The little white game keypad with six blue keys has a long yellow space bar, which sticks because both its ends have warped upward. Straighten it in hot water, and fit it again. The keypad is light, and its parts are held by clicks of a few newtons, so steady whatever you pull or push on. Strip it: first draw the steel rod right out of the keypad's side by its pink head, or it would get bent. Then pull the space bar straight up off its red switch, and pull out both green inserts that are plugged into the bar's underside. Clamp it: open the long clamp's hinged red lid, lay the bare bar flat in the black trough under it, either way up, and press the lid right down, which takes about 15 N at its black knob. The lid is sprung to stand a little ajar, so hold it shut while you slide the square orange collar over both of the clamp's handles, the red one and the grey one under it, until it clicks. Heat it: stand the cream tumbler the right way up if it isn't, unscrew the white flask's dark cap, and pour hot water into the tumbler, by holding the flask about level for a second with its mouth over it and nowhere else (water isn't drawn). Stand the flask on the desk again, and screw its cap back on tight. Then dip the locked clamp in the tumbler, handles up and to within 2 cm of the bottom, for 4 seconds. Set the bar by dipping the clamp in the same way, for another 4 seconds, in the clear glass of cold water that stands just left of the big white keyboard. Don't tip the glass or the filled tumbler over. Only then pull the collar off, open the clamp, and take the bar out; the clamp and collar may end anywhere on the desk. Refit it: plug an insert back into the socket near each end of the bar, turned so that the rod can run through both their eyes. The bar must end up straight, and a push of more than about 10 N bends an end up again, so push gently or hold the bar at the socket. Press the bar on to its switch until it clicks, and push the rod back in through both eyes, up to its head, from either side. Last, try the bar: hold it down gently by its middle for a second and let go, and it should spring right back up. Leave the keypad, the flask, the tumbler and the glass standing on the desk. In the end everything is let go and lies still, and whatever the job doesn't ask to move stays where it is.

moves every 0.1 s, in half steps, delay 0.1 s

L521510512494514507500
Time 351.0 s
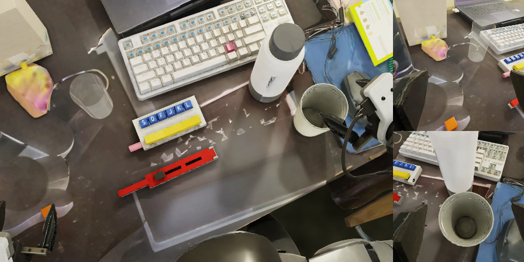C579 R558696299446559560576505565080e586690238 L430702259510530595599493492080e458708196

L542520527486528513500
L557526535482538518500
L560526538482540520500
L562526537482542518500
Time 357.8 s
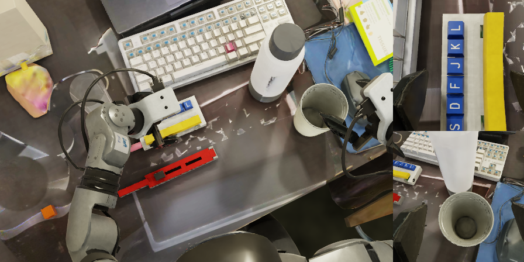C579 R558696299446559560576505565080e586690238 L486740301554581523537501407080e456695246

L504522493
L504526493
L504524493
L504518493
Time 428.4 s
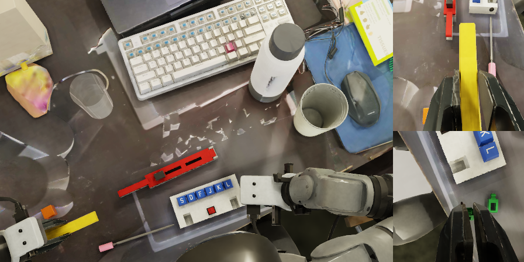C579 R528733261461592501505501600006e584682253 L441722248574561530538500407018e434679200

R505526506
R501518502
R502514507
R502516507
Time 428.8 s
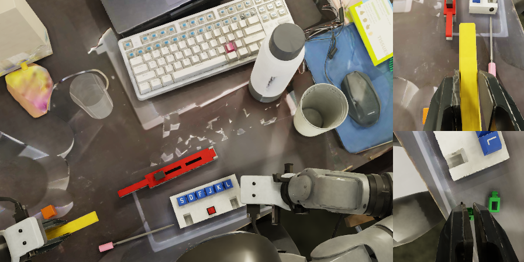C579 R529737261462593501505501600006e584681253 L441722248574561530538500407018e434679200

R502518507
R502520507
R503516505
R503512505
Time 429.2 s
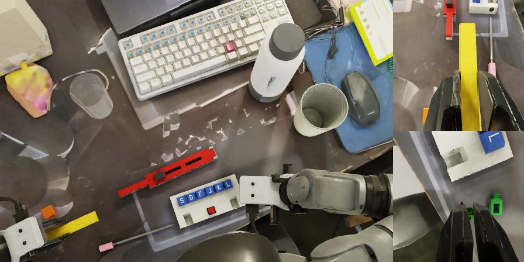C579 R528739262462593501505501600006e584682253 L441722248574561530538500407018e434679200

R503506505
R503502505e503490503
R503502505e503490503
R503502505
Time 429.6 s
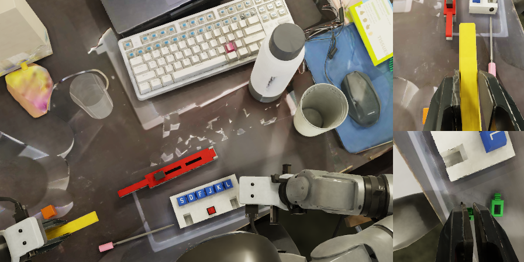C579 R528740262462593502505500600006e584682253 L441722248574561530538500407018e434679200

R504502501
R503500505
R503500505
R503500503
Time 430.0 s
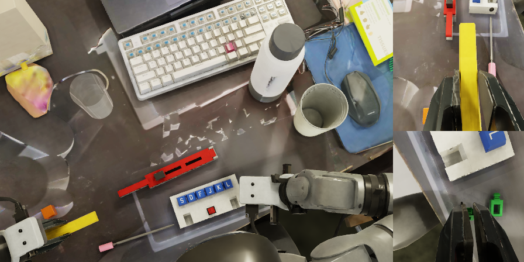C579 R528740262462593502505500600006e584682254 L441722248574561530538500407018e434679200

R503500505
R503500505
R503502505
R503502505
R503500505
R503500505
R503500505
R503500505
R503500505
R503500505
R503500505
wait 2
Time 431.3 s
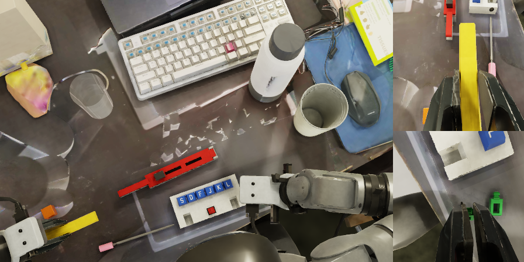C579 R529740262463593502505500600006e584682254 L441722248574561530538500407018e434679200

R501504502
R501508502
R501506502500500500515
R500504500500500500515
R500502500502500501511
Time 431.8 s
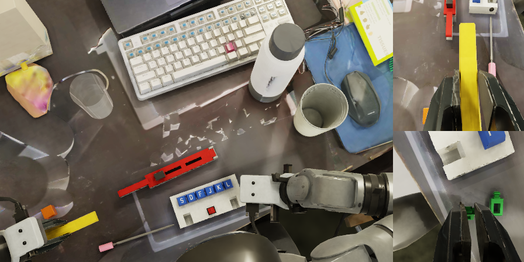C579 R529741262462593502506501600013e584682254 L441722248574561530538500407018e434679200

hold
hold
hold
hold
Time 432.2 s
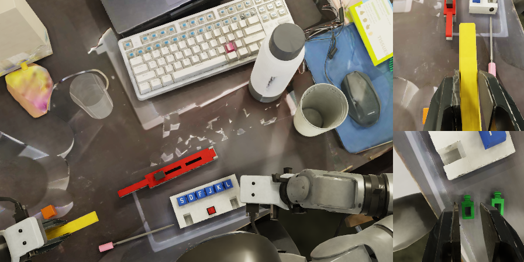C579 R529741262462593502506500600020e584681254 L441722248574561530538500407018e434679200

R494458500499496502500
R487414502499494502500
R463414506498482508500
R443440504495472511500
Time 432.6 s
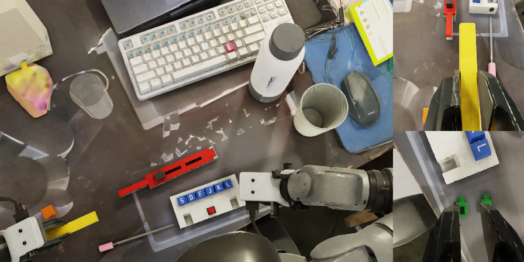C579 R527733264460592503503498600020e583680256 L441722248574561530538500407018e434679200

R454474501494476507500
R452488501492476506500e462494545
R444492507494472507500e457492548
R452494507496478507500
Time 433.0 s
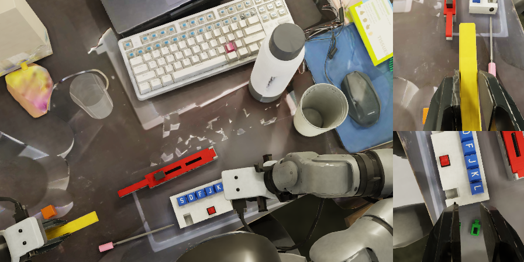C579 R517726265455589494486500599020e577679264 L441722248574561530538500407018e434679200

R449500510496478507500
R439498516496476505500
R434494520500476508500
R437504523499484502510
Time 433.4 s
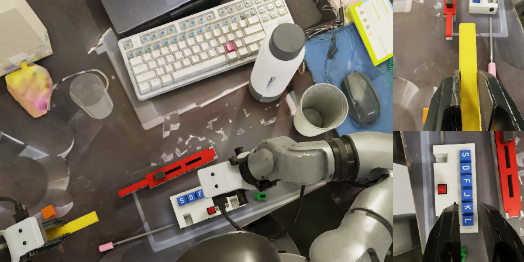C579 R506725265452586484470501595020e569679271 L441722248573561530538500407018e434679200

R433512529502488501510
R427512531502490501506
R455510527
R462508524503500497500
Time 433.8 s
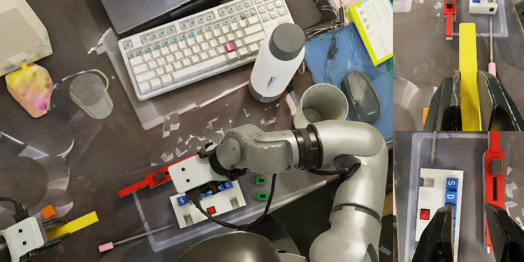C579 R495727268453586479461502592029e558681276 L441722248573561530538500407018e434679200

R464508523
R460506524505500497500
R470506525505502497500
R471502521
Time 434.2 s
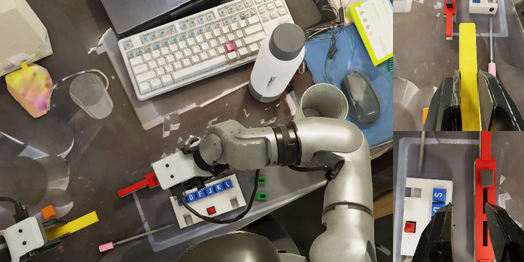C579 R489730270456587479460502592029e552682277 L441722248573561530538500407018e434679200

R476500518
R477496516
R477496516
R477496514504500501500
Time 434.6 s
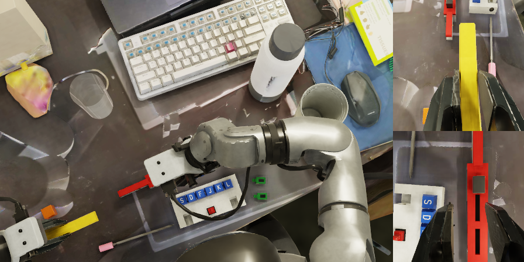C579 R486732272457588479461502592029e548682277 L441722248573561530538500407018e434679200

R477496514
R483492514
R488490511
R491488510
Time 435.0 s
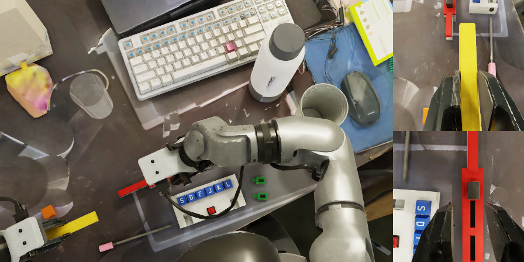C579 R485732272458588479461502592029e545682277 L441722248573561530538500407018e434679200

R491490510
R491490510
R491488510
R491488510
R491488508
R491488510
R491488510
R491488510
R491488510
R490488507
R492490506
R494494505
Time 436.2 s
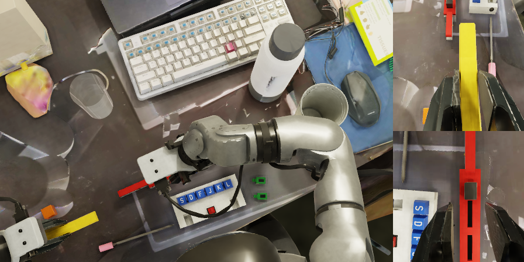C579 R484732273457588480460502592029e545682278 L441722248573561530538500407018e434679200

R494494505
R494494505
R494494505
R494494505
R494494505
R497496503
R497496503
R497496503
R498496501
R498496501
R498496501
R498496501
R489506501501502502500
R484514499501502504500
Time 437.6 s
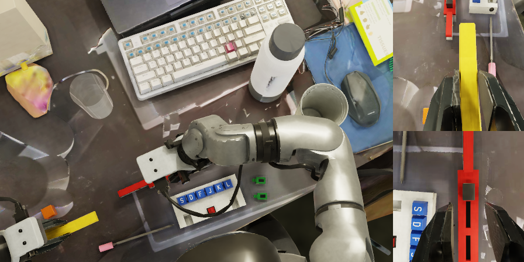C579 R484732273457588480461501592029e545682278 L441722248573561530538500407018e434679200

R484518499498502506500
R490520499
R494518498
R494518498
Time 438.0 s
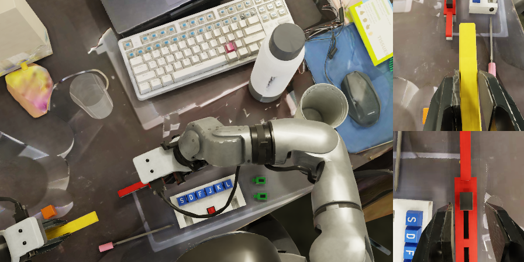C579 R481734273454587480461501592029e544684277 L441722248573561530538500407018e434679200

R496518499
R499520498
R501516498
R501510498
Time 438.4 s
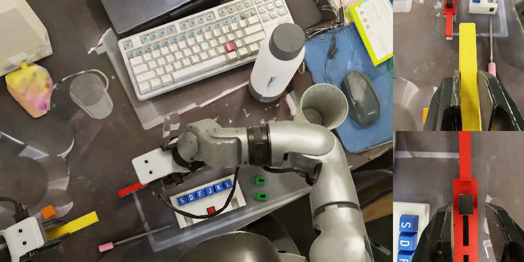C579 R480737273454587480461501592029e543685276 L441722248573561530538500407018e434679200

R501504498
R501504498499500502477
R501504498499500502477
R501502498500500500488
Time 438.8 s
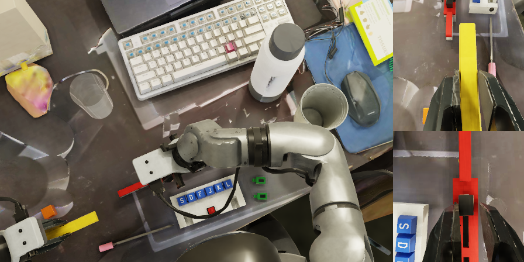C579 R480738273454587480461500592016e543685276 L441722248573561530538500407018e434679200

R502502501500500500493
R502502499500500500493
R501502498500500500493
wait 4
R484500499500506500490
R465500500500510500490
R456500502498514499490
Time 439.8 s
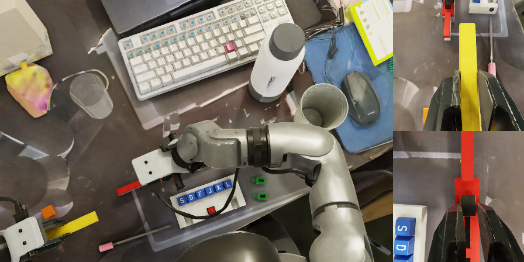C579 R479738273454587482463500593014e542686275 L441722248573561530538500407018e434679200

R455498506498516499490
R457500506498516499490 Le496484507
R458502509501516498490 Le494482507
R475476507494510515490
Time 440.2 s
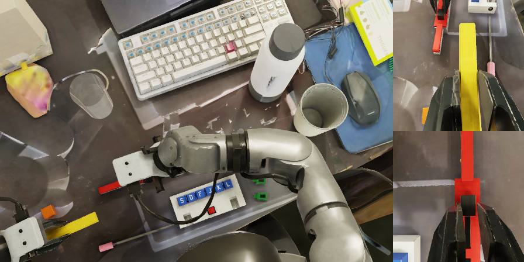C579 R471738273452587485470499595014e535687274 L441722248573561529537500407018e434678200

R494452507489506530490
R507438504486502542490
R500432494486498548490
R498434493488496551490
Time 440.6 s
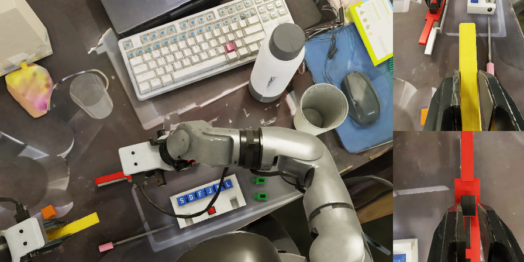C579 R471734275440578484475500597014e541689273 L442722247574561529537500407018e433677200

R500436494488496551490
R503440497488496551490 Le496486507
R509440498488496551490 Le496486507
R514444502488496551490
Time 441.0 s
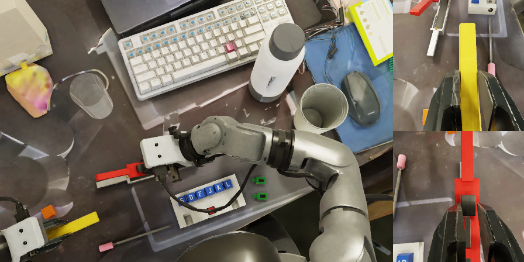C579 R474727275422559479475501597014e552692270 L442721248574561529537501407018e433676201

R515446504487496552490 L503504497
R515454506489496547490e524526467 L517510521500504500490
R516462509491498539490 L535516545500506500490
R516468509493500533490 L548528558498510501490
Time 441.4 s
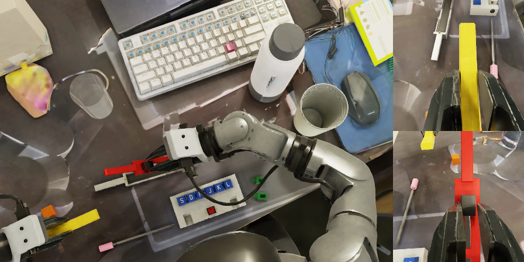C579 R477720276410534475474503596014e559696265 L443721251574560530536502407018e433676202

R511476505497500524490 L536526533494508500490
R513478506495500524490 L536528535493508502490
R517480505495498526490 L539526545495508503490
R521478508491500531490 L552528559496510501490
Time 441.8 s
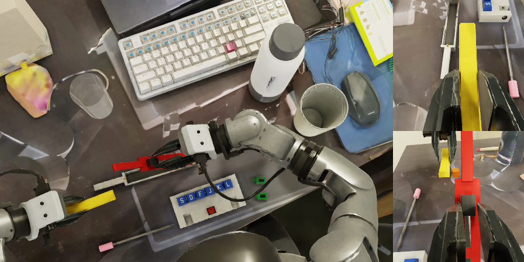C579 R480718277406521474473501596014e560699262 L449725260575560526532502405018e433681208

R515482506491500523490 L536524535496506501490
R517484507491500524490 L536528527496504501490
R521486506490500526490 L536528525
R523486507490502528490 L543526531498506501490
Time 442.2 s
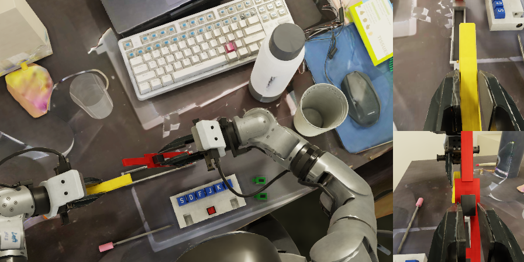C579 R483716278404507473473501596014e559701260 L456728267576560523529501404018e434686214

R519490506492502521490 L533520522498506501490
R510494503495500511490 L529518515
R506498500496500505490 L525518507e502502509
L525514507e502502507
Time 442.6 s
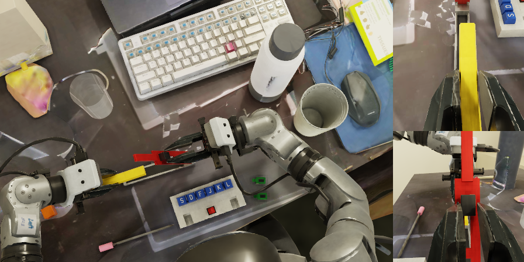C579 R485714279404496473473500596014e558702258 L461732271576561522527500404018e436689218

L526510505
L523506509
L523506507
L521508506
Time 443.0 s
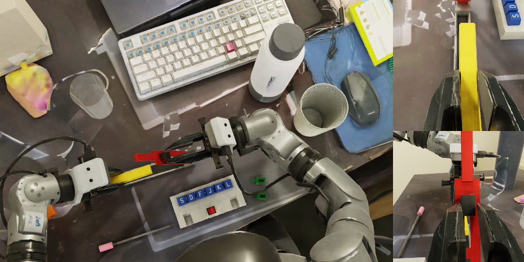C579 R485714279404495473473500596014e558702258 L464734271576561521528499404018e436689219

L523506509
L517504507
L513500506
L509498505
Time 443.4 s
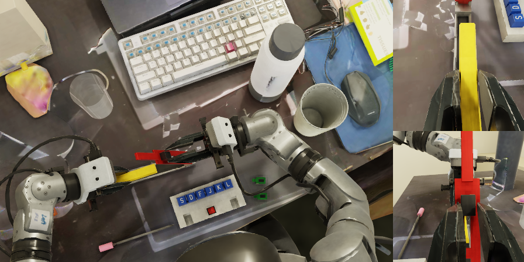C579 R486714279404494474474501596014e558702258 L466735272576561521528499404018e437690219

L510498503
L510498503
L510498503
L508498502
L508498502
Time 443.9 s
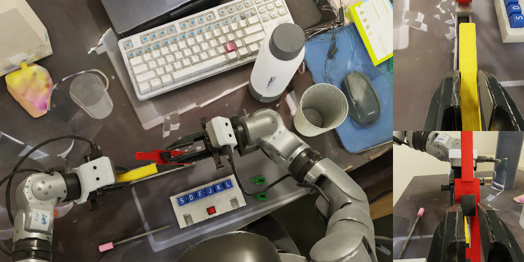C579 R486714279404494474474501596014e558702258 L466735272576561521527499404018e437690219

L508498502
L508498502
L508498502
L506498502
L503498503
L503498503
hold
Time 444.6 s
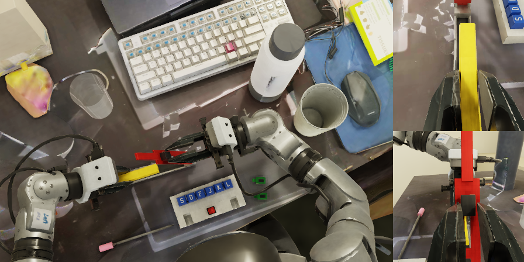C579 R486714279404494474473501596014e558702258 L467735272576561521526500404018e437691219

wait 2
L515506506501500502490
L530512511501500504490
L538516513498500506490
L535516510496500505490
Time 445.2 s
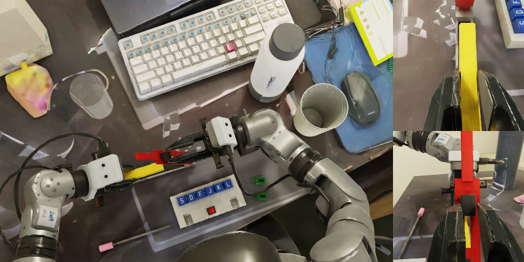C579 R486714279404494474473501596014e558702258 L470736274575562521526501404018e437691220

L527514508
L516510503
L514508502499500504490
L513506504
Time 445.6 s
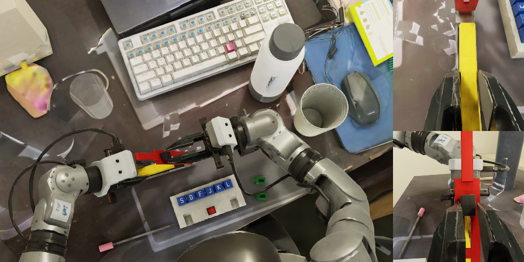C579 R486714279404494474473501596014e558702258 L474738275574564520527500404018e439693222

L517508505
L517508505
L515508504
L513506504499500502490
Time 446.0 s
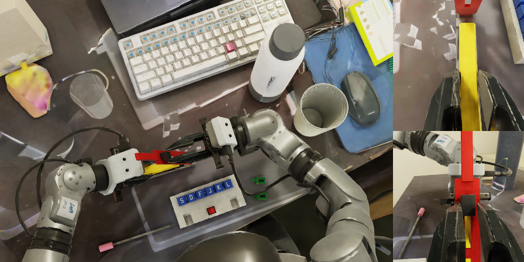C579 R486714279404494474473501596014e558702258 L477739276573565520527500404018e439693223

L508504500
L504502499
hold
hold
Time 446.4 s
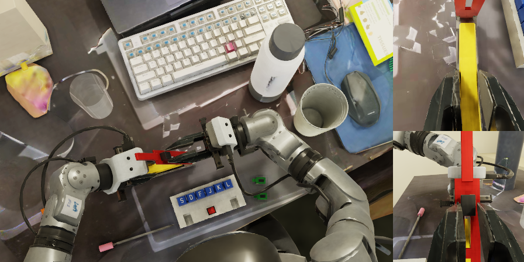C579 R486714279404494473473501596014e558702258 L478740276573565520527500404018e440694223

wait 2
L502508501
L502512501
L499510502
L499510502
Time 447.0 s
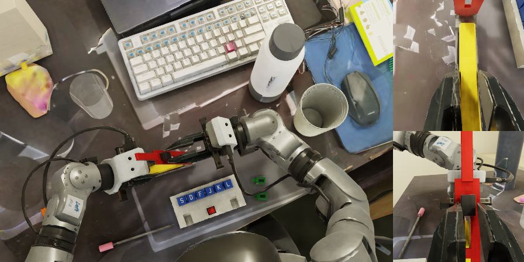C579 R486714279404494473473501596014e558702258 L479741276573565520527500404018e440694223

L502512501
L506510502
L508506502
L506504502501500498490
